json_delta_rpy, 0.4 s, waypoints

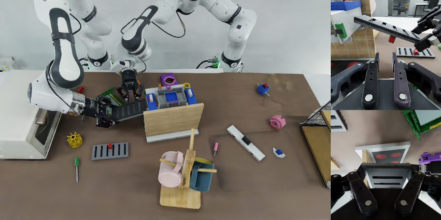R 513 -220 119, -17 74 -65, -99 -14 10, 73. L 439 -163 112, 96 18 -20, 18 -98 -1, 27. Camera 1031 -35 884, -58 3 -81, 1 100 2

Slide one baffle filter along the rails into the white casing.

{"right": {"position": {"x": 2.1, "y": -8.5, "z": 4.6}, "rotation": {"roll": -15.5, "pitch": -7.8, "yaw": 4.1}, "grip": 0.38}, "left": {"position": {"x": -26.0, "y": 81.9, "z": 11.1}, "rotation": {"roll": 1.6, "pitch": -11.8, "yaw": -0.4}}}
